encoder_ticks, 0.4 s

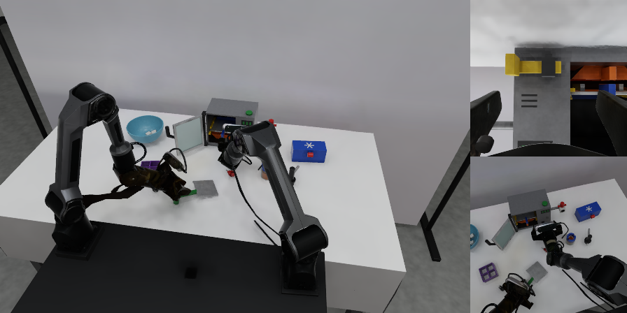R joints 31 144 -80 53 -42 -29, 524 -66 73, 91 -1 -41, 0 100 -1, 98. L joints -34 116 -22 14 -46 5, 266 82 61, 49 -54 -68, 77 64 5, 34. Camera -498 -229 888, 75 13 -65, 18 -98 0
2401,3681,1142,2653,1575,1720,98,1667,3370,1792,2213,1526,2106,34

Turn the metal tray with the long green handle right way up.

2401,3681,1142,2653,1575,1720,99,1659,3440,1762,2194,1484,2121,35
